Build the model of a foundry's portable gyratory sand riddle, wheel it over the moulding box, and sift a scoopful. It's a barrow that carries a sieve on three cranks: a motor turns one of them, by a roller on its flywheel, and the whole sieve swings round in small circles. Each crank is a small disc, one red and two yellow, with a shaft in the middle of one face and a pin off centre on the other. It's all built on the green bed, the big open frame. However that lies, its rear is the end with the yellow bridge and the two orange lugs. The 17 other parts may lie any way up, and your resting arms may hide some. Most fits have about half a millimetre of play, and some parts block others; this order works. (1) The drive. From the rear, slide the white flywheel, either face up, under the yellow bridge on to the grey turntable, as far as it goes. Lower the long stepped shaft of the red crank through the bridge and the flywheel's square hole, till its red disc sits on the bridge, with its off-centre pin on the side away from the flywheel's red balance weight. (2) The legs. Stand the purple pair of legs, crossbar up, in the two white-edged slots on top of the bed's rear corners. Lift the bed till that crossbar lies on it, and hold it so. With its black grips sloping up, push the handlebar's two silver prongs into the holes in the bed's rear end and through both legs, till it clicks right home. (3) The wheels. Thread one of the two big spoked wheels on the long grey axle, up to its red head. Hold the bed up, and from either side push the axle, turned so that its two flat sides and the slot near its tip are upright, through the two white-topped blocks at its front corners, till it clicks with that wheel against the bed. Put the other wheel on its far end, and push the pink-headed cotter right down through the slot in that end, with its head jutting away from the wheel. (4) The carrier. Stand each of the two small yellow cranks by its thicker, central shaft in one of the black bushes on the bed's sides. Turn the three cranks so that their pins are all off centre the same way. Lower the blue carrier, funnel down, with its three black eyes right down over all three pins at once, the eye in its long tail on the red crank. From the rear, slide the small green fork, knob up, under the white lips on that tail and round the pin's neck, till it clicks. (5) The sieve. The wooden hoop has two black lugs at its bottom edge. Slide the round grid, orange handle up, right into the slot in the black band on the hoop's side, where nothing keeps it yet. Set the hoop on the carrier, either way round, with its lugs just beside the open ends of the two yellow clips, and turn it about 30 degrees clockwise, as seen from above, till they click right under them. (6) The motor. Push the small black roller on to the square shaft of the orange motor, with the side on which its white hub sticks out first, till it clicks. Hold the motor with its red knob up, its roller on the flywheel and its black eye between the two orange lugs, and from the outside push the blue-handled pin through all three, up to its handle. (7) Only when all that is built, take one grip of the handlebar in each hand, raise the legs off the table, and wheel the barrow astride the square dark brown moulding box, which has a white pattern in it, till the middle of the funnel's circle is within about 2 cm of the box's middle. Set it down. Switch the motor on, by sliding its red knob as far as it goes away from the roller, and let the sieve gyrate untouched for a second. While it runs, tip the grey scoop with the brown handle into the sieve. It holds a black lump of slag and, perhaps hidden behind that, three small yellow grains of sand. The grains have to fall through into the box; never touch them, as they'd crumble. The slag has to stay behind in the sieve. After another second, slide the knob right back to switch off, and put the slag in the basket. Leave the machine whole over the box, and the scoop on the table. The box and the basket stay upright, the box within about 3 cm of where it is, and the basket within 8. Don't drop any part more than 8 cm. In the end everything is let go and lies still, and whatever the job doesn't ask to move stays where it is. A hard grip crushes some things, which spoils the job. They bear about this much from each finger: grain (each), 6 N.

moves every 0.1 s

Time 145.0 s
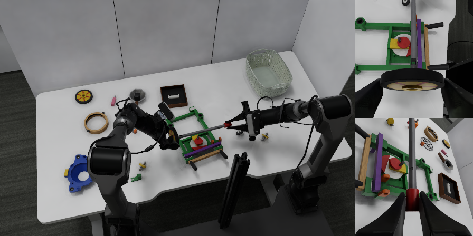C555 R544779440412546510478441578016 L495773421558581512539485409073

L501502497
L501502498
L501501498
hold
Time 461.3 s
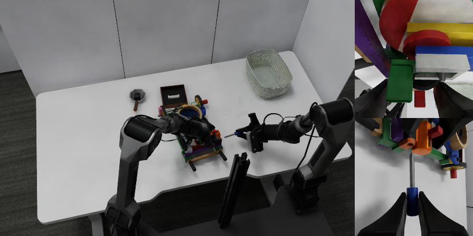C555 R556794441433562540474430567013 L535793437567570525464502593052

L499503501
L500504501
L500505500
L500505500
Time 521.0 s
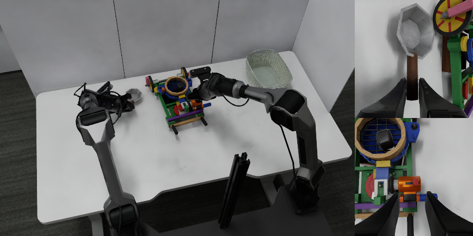C555 R521778473484586548595500532032 L452801477560571537573433513014

hold
hold
hold
hold
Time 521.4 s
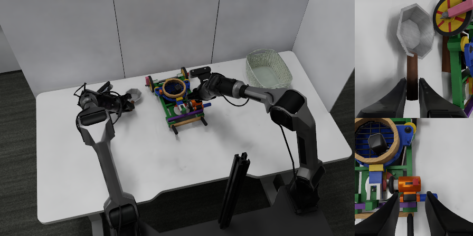C555 R521778473484586548595500532032 L452801477560571537573433513014

hold
hold
hold
hold
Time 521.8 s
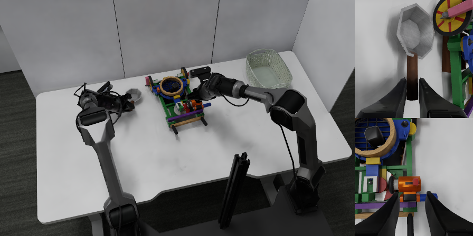C555 R521778473484586548595500532032 L452801477560571537573433513014

hold
hold
hold
hold
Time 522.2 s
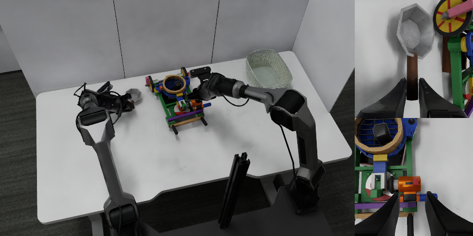C555 R521778473484586548595500532032 L452801477560571537573433513014

hold
hold
hold
hold
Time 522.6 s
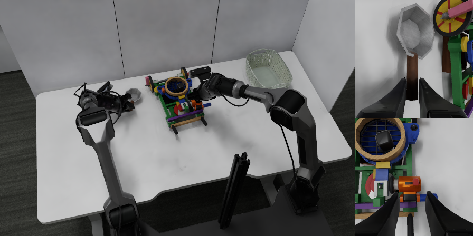C555 R521778473484586548595500532032 L452801477560571537573433513014

hold
hold
hold
hold
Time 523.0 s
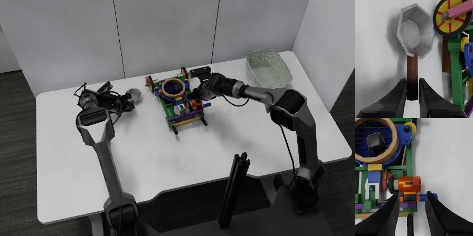C555 R521778473484586548595500532032 L452801477560571537573433513014

hold
hold
hold
hold
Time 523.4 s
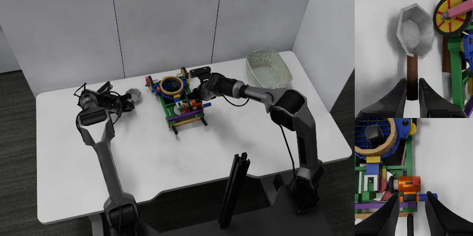C555 R521778473484586548595500532032 L452801477560571537573433513014

hold
hold
hold
hold
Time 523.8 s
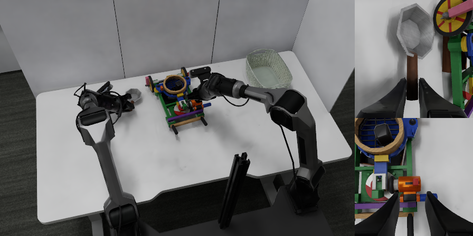C555 R521778473484586548595500532032 L452801477560571537573433513014

R499508505
R498515509
R498516509
R497515510
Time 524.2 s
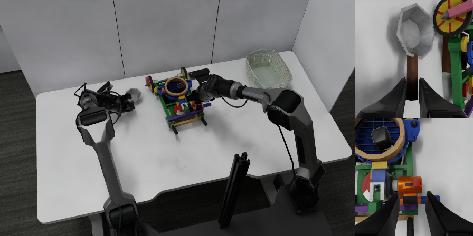C555 R520783474485587547595498533032 L452801477560571537573433513014

R498512511500500502500
R498510511
R498508509
R497507507
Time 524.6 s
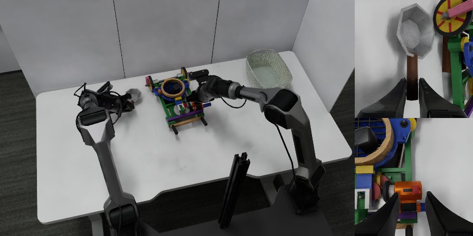C555 R520786476485587547595499532032 L452801477560571537573433513014

R497507506
R497507507
R498507508
R498505507
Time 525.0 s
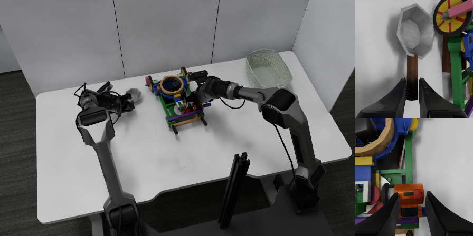C555 R519789477485587547595499532032 L452801477560571537573433513014

R499503505
R499501504
R499500503
R499500503
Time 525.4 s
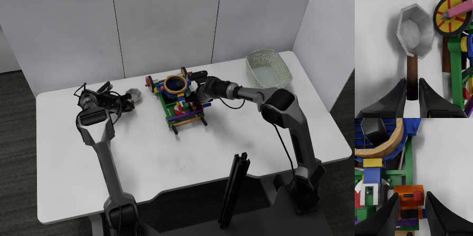C555 R519789478484587547595500532032 L452801477560571537573433513014

R500500503
R500500503
hold
hold
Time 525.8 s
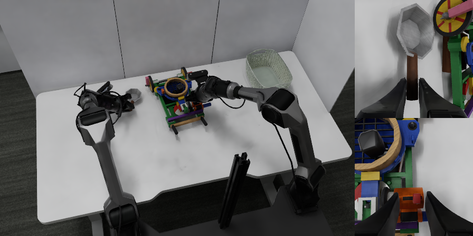C555 R519789479484587547595500532032 L452801477560571537573433513014

hold
hold
hold
R497500499
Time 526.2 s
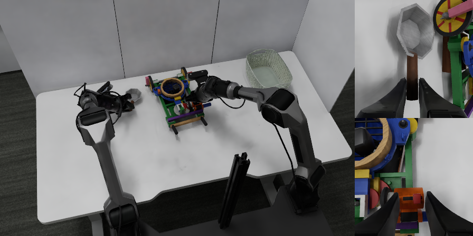C555 R519789479484587547595500532032 L452801477560571537573433513014

R494500498
R491500497
R491500495
R490500494
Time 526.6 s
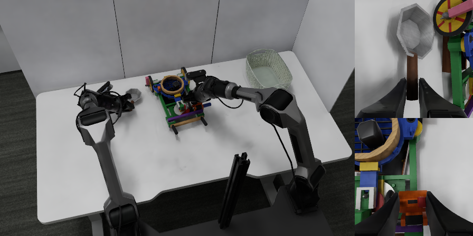C555 R517789479483586548595501533032 L452801477560571537573433513014

R490500493
R489500493
R489500492
R489500492
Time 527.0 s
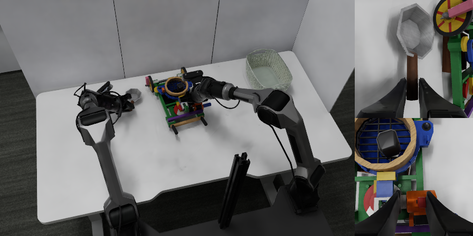C555 R514789478483586548595500532032 L452801477560571537573433513014

R489501492
R490501493
R491501493
R497501494
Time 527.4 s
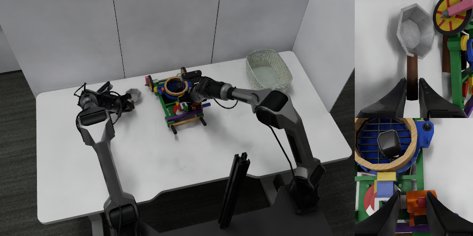C555 R513789478485586548595500531032 L452801477560571537573433513014

R503500496
R505491490
R507481485
R507470480
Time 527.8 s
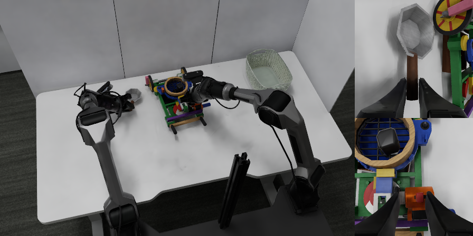C555 R515786477484586548595500532032 L452801477560571537573433513014

R507464477
R506475481
R505488486
R505498491
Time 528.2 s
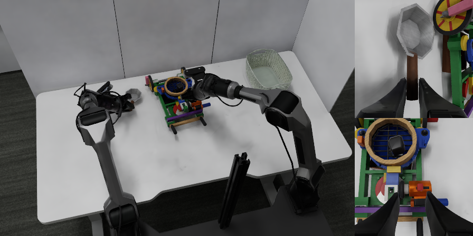C555 R515778473482585549595501533032 L452801477560571537573433513014

R505501492
R504500493
R504499493
R502498494
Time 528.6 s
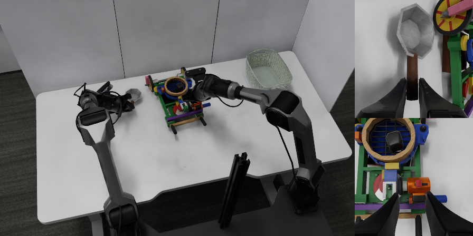C555 R516779472483586548595500532032 L452801477560571537573433513014

R501498496
R501499498
hold
hold
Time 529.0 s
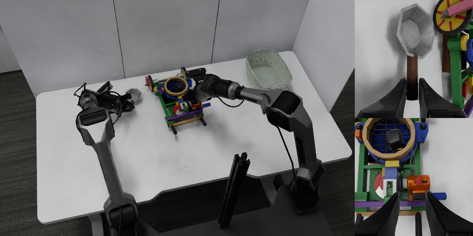C555 R516778471484586548595500532032 L452801477559571537573433513014

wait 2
L499503500
L499506500
L499509500499500499490
L499509500
L499511500
L499510501
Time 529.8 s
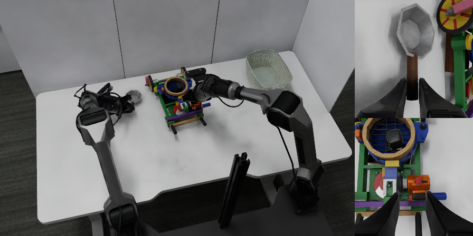C555 R516778471484586548595500532032 L452803476560572536572432514014

L499508502
L498505502
L498503502
L498503502
L498503502
L498503502
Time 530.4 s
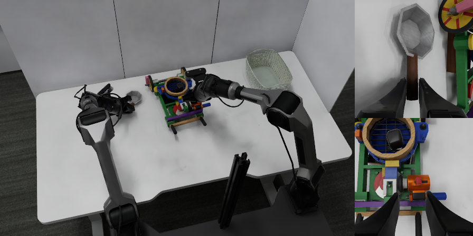C555 R516778471484586548595500532032 L452804477560571536572432513014

L498503501
L499502500
hold
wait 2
L500501500500500500520
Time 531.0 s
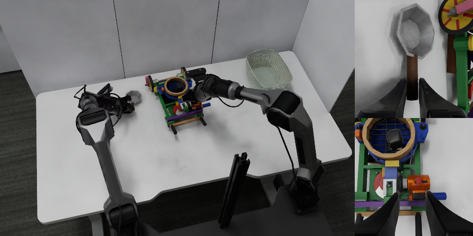C555 R516778471484586548595500532032 L452805477560571536572432513016

L500502500500500500520
L500501500500500500514
hold
hold
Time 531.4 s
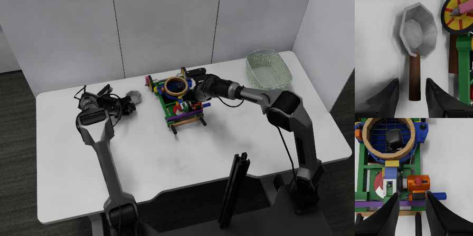C555 R516778471484586548595500532032 L451805477560571536572432514032

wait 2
L497494498
L493490496
L486481491
L480473485
L486479486
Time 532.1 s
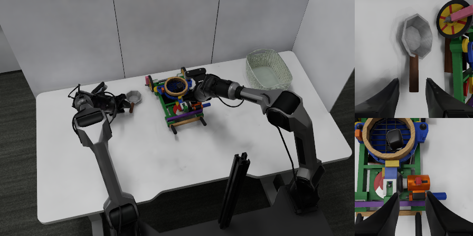C555 R516778471484586548595500532032 L446799476559570539572432513032

L494490489
L501499492497502500500
L505501493497502500500
L504501494498502500500
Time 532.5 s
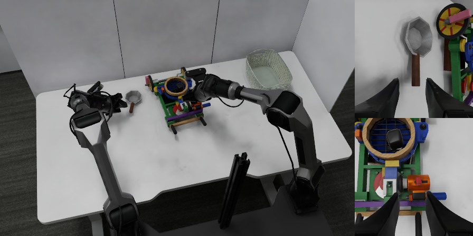C555 R516778471484586548595500532032 L444798475559571539572432514032

L505501494
L504500495
L503500497
L502499499
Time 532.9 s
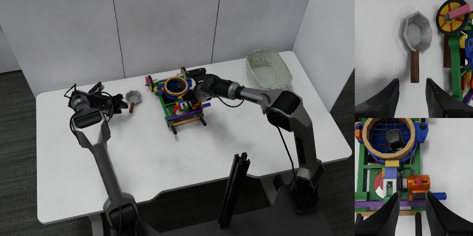C555 R516778471484586548595500532032 L445798474560571537572432513032

hold
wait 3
R491498512501497500510
R482496525501493500510
R477496532502492500500
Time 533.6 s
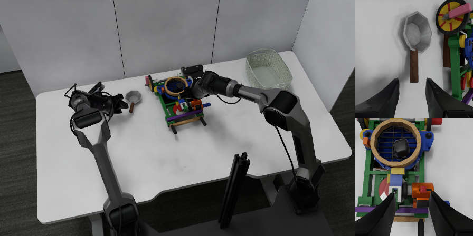C555 R512776475481586548593501537041 L445798474560571537572432513032

R483500525501494500500
R487503521500495499500
R487503518500495499500
R488502518500495499500
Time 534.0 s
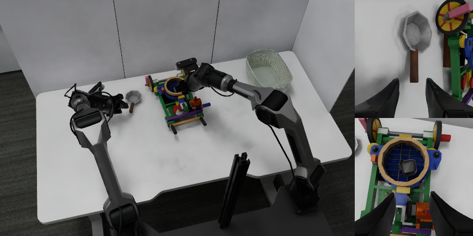C555 R508776482478585547591500542042 L445798474560571537572432513032

R490502516500496500500
R492503513
R493503511500498500500
R493503510
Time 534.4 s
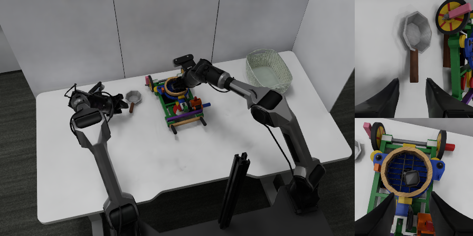C555 R505776486476585547589500546042 L445798474560571537572432513032

R494503509500498500500
R495503509
R495503509500498500500
R496503507
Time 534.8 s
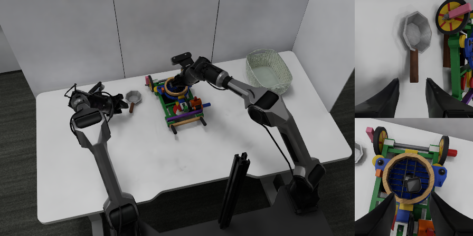C555 R503775488474585547588501548042 L445798474560571537572432513032

R498503505
R499504503
R499504503
R499504503
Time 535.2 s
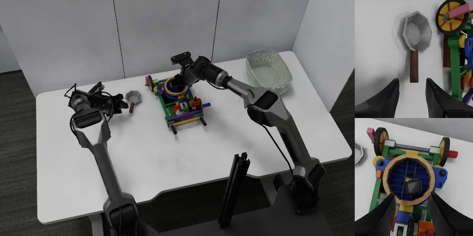C555 R503776489474585546587500548042 L445798474560571537572432513032

R499504503
R500503502
hold
hold
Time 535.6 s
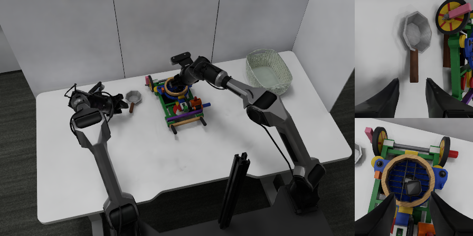C555 R503776489474585546588500548042 L445798474560571537572432513032

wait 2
R498505504500492499500
R496510507501484499500
R495515510501480499500
R493516512502480500500
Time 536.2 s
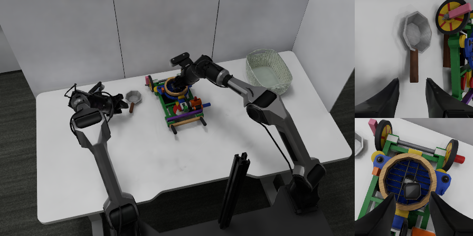C555 R502780491469586541579499561042 L445798474560571537572432513032

R491515512502486500500
R490512510502492501500
R491507507502497502500
R492505503501499502494
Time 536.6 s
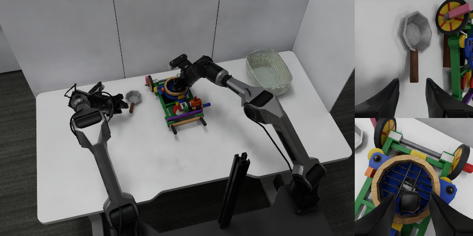C555 R501786494466586538573499568040 L445798474560571537572432513032

R490503501502499502494
R492500501
R493498501
R494497500
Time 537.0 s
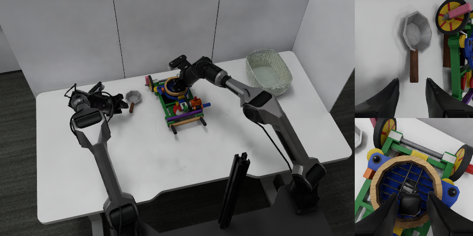C555 R500787494466586538573499568036 L445798474560571537572432513032

R494500500
R494503500
R494506500
R495509499
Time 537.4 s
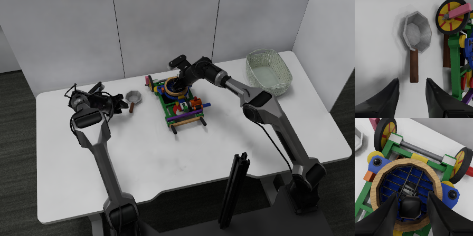C555 R500787495465585539573499568036 L445798474560571537572432513032

R496508498
R496506498
R496504498
R496502498
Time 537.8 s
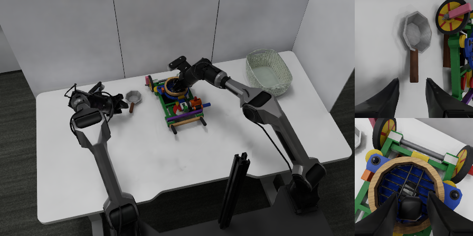C555 R500788495465585539573499568036 L445798474560571537572432513032

R496502498
R496502498
R497502498
R498501499
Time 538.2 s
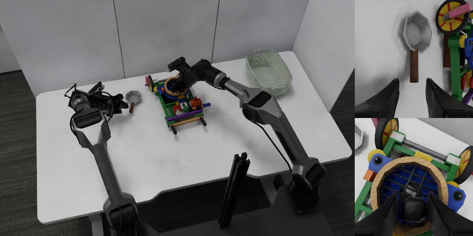C555 R499789495464585539572499569036 L445798474560571537572432513032

hold
hold
hold
R500499500500500500464
